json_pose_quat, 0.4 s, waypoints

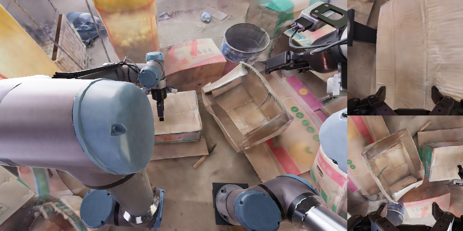R 375 -297 622, 48 3 -87, -3 100 2, 88. L 403 87 240, -49 -5 -87, 86 9 -49, 88. Camera 72 -2 938, 43 3 -90, 3 -100 -2
{"right": {"position": [0.375, -0.297, 0.622], "rotation": [0.250, -0.011, 0.968, 0.012], "gripper": 0.088}, "left": {"position": [0.403, 0.087, 0.240], "rotation": [0.170, -0.647, -0.718, 0.190], "gripper": 0.088}}

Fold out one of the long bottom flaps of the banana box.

{"left": {"position": [0.379, 0.085, 0.231], "rotation": [0.173, -0.646, -0.718, 0.191]}}
